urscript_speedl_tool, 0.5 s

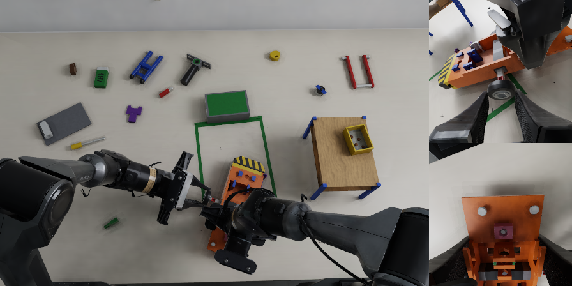R 39 819 154, -16 98 7, -94 -18 29, 80. L -30 809 227, 78 62 -7, -35 35 -87, 35. Camera 850, 0 91 41, 100 0 0

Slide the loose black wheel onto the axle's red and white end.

speedl(in_tool([0.000, 0.000, 0.000, 0.00, 0.00, 0.00]), a=5) # right
rq_move(157) # right
speedl(in_tool([0.004, 0.001, 0.008, 0.00, 0.00, 0.00]), a=5) # left
rq_move(255) # left
